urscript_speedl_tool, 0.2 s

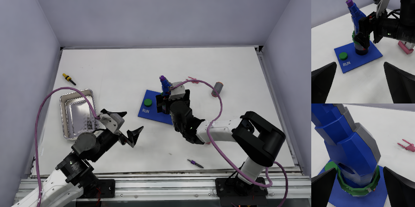R 64 837 514, -21 19 96, 98 -1 22, 85. L -82 747 353, 67 -1 75, 75 -1 -67, 86. Camera 969, 0 87 50, 100 -1 0

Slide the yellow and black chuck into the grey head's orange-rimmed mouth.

speedl(in_tool([0.085, 0.000, -0.017, 0.00, -0.02, -0.02]), a=5) # right
rq_move(1) # right
speedl(in_tool([0.000, 0.000, 0.000, 0.00, 0.00, 0.00]), a=5) # left
rq_move(1) # left
